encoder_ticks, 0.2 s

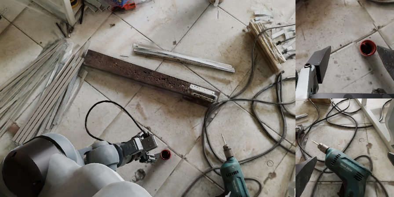R joints -113 71 28 122 13 -14 2, 301 -205 229, 80 14 -58, 16 -99 -3, 101. L joints 105 -70 -15 -114 -5 31 -2, 244 126 121, 56 -22 -80, -38 -93 -1, 67. Camera 110 35 1441, 17 17 -97, 70 -71 0
757,2858,2362,3439,2193,1894,2071,101,3242,1249,1881,748,1995,2402,2020,67

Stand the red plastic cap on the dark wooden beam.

757,2858,2362,3439,2193,1894,2071,101,3216,1253,1913,770,1992,2424,2012,66
